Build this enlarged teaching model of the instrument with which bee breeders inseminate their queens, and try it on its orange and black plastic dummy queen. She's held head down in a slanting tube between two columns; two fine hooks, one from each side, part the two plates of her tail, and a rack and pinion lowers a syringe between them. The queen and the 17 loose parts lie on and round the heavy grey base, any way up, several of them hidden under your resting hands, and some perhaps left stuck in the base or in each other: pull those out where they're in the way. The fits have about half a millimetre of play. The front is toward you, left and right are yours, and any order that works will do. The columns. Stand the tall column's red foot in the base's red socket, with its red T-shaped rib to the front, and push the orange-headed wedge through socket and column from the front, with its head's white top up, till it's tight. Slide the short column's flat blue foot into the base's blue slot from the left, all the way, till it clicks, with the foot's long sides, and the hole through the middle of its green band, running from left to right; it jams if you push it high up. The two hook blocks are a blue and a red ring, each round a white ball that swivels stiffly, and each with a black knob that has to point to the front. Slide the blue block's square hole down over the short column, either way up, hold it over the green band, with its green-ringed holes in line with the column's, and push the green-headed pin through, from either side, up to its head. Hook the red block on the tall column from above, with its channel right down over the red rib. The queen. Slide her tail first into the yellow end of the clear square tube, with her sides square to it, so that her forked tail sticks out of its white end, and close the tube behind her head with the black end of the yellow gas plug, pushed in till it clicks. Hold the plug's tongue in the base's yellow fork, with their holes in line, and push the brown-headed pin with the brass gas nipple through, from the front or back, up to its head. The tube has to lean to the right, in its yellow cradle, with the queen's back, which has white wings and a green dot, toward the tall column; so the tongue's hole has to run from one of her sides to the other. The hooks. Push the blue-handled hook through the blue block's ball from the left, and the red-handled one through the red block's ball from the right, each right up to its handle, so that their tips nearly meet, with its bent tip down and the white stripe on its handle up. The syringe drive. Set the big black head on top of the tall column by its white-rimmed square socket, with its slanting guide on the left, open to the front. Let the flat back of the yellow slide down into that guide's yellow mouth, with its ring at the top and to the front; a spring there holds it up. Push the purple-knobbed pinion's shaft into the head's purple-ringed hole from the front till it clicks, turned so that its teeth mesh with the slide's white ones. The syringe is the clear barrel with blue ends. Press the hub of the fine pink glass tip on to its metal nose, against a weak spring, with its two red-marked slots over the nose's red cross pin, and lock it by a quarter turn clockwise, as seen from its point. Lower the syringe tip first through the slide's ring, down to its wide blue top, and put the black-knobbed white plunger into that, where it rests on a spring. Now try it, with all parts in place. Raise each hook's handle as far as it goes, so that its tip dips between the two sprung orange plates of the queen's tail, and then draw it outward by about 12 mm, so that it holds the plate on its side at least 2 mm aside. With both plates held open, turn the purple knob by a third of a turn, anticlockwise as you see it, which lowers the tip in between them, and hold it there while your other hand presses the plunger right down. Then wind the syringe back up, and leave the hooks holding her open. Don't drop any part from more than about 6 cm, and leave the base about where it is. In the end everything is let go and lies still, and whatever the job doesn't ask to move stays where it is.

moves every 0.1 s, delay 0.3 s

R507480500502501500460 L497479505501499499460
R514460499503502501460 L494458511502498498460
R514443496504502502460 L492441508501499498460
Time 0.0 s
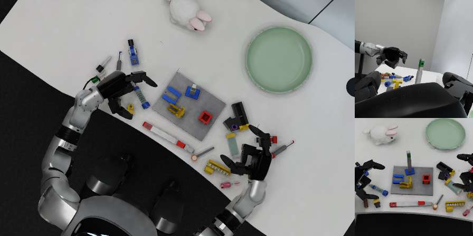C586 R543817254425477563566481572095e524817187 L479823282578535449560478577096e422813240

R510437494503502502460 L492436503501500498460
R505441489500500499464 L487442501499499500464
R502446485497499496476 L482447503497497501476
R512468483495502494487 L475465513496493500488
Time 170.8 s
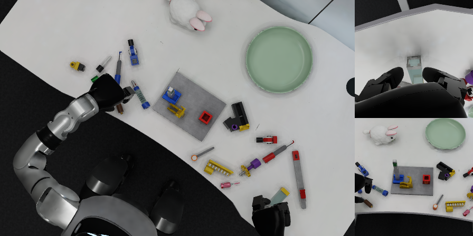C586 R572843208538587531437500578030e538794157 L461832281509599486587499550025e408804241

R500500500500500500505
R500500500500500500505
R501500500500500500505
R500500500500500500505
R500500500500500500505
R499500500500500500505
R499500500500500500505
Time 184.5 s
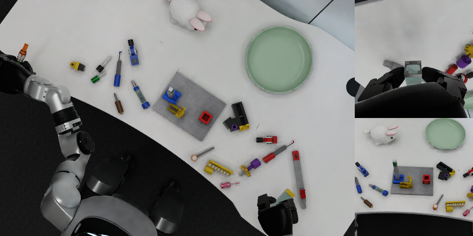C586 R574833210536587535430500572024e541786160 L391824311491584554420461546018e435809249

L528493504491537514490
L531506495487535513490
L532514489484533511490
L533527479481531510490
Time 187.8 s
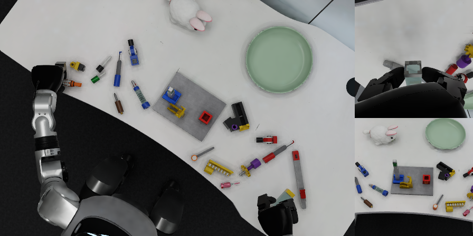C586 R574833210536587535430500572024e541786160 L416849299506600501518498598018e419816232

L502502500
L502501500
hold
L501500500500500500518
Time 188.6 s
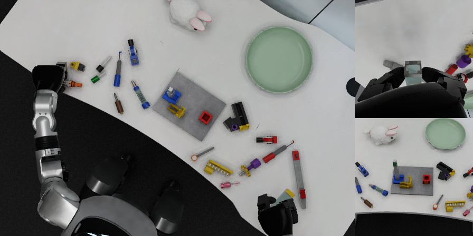C586 R574833210536587535430500572024e541786160 L417850299506600500518499598021e419816232

L500500499499500500506
L500501499500500500506
L500500500500500500506
L500500500500500500505
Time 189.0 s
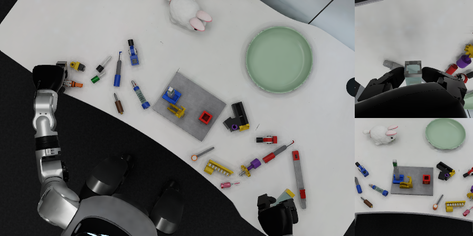C586 R574833210536587535430500572024e541786160 L417849299506600500518499598025e419816232

L499501500500500500505
L499501500500500500505
L499501500500500500505
L499492500500500500505
L499484499500500500505
L498473500500500500505
L497466502
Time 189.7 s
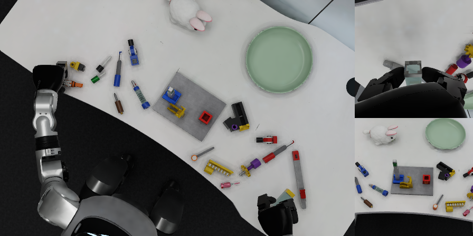C586 R574833210536587535430500572024e541786160 L417849299506600500518499598026e419816232

L508459505502507494500
L520455508503514488500
L524471504500517478500
L523490499495516471500
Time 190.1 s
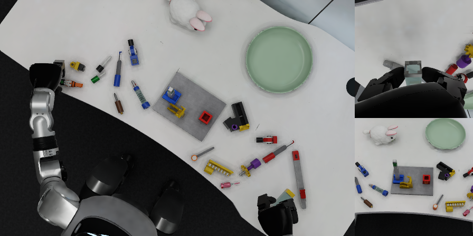C586 R574833210536587535430500572024e541786160 L417840299507600498520501598026e418815233

L496504496491500470500
L472506497489485473500
L469521499492483482500
L479537501496488490500
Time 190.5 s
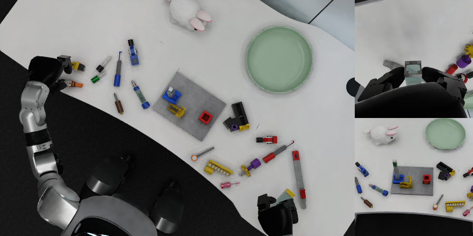C586 R574833210536587535430500572024e541786160 L423834299533594491534497594026e415812237

L491530501499495496500
L496514500
hold
L499497502
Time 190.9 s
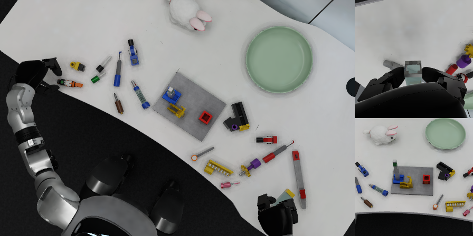C586 R574833210536587535430500572024e541786160 L414844299549587490517501598026e413810238

L499497502
L499497502
L499498502
L500498502
hold
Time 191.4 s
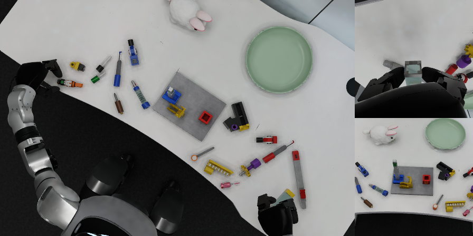C586 R574833210536587535430500572024e541786160 L414845299549587490518501598026e413809239

hold
hold
L501501499500499500500
L501502498500497500500
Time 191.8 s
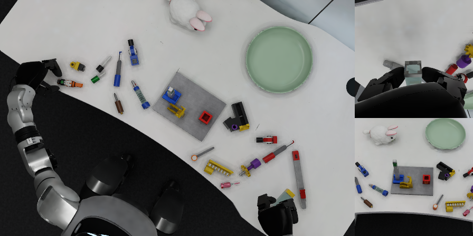C586 R574833210536587535430500572024e541786160 L414844299549587491518500598026e413809239

L503505498
L503508498
L502507498
L503508497
L504510497
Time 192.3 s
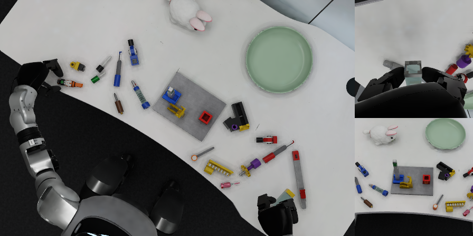C586 R574833210536587535430500572024e541786160 L415845299549587493515499599026e414810238

L503510497
L503511497
L505510497
L506510497
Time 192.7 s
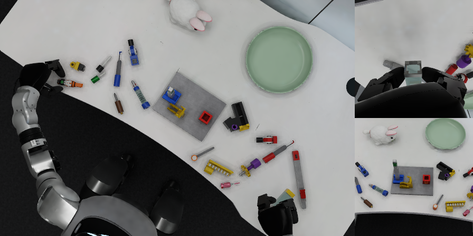C586 R574833210536587535430500572024e541786160 L416847299549587493515499599026e415811238

L505507498
L503505499
L502503499
L502503498
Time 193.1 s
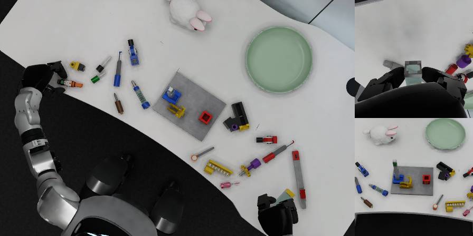C586 R574833210536587535430500572024e541786160 L417849298549587493515500599026e415811237

L501503498
L501502498
L501503498
L501502498
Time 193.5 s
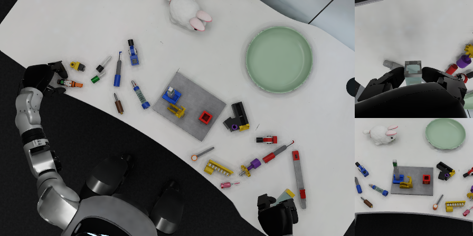C586 R574833210536587535430500572024e541786160 L417850298549587493515499599026e415811238

L501502498
L501502499
L501502499
L501502498
L501502499
L501501499
L501502499499500500472
L501502499499500500472
L501501499499500500482
L500500499500500500485
L500500500500500500486
L500500500500500500486
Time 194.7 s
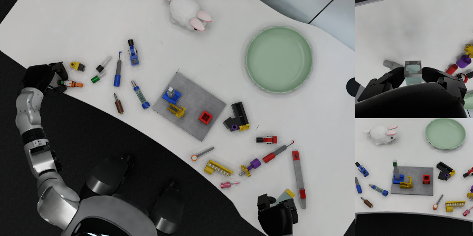C586 R574833210536587535430500572024e541786160 L418850298549587493515500599018e415811237

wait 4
R484500524499497503490 L500492500
R468500548498493505490 L500484500
R449498562495487506490 L511472510507503499490
R442498558492484504490 L522462522516505498490
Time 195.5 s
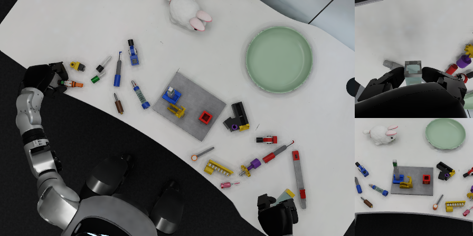C586 R573833212536587534430501572024e542787162 L418850298549587492515501599018e416812237

R436492550489479499490 L537454530522509497490
R433487545488476495490 L547449532526512496490
R432481536488472487490 L552444528528513495490
R432478528488469481490 L554443522528513494490
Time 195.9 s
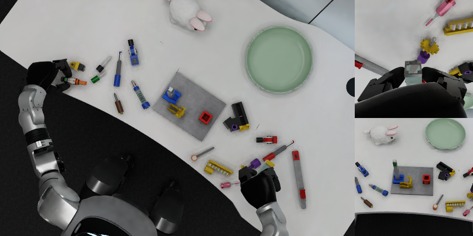C586 R555831235526590535419502558024e544791172 L425841302550587497522491597018e419813238

R442476517491469474490 L555440515527513493490
R451476511493470471490 L555438511527514492490
R463477505496473468490 L555437504527515490490
R468477503498474466490 L555438498527515489490
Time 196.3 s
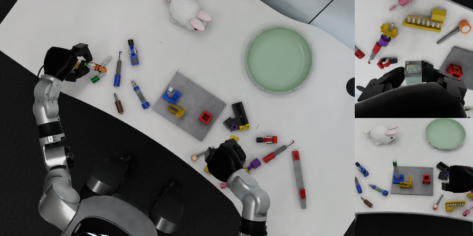C586 R534821248534588534407526526024e545790187 L444824310557581514534462586018e425813242

R476476500501477465490 L559442490528516488490
R480475501503478464490 L561446486529517487490
R485473501505479464490 L563457479529519484490
R487472502506479464490 L564468473530520482490
